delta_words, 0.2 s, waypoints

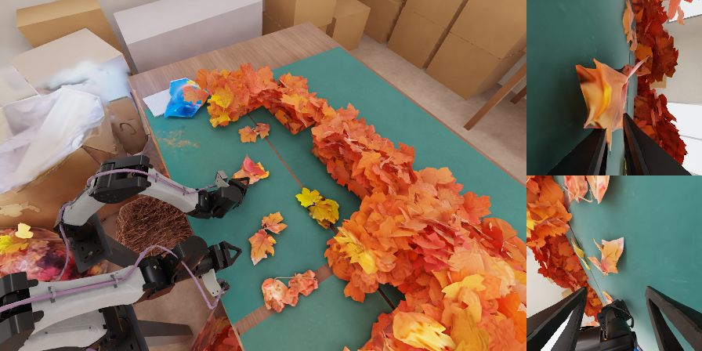R -103 748 194, 64 67 37, -69 72 -11, 70. L -68 805 487, 45 36 81, 30 -92 24, 16. Camera 838, 0 84 54, 100 0 0

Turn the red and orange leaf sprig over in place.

R right 0 tipaway 0 open 1 L right 1 up 15 tipright 1 close 5
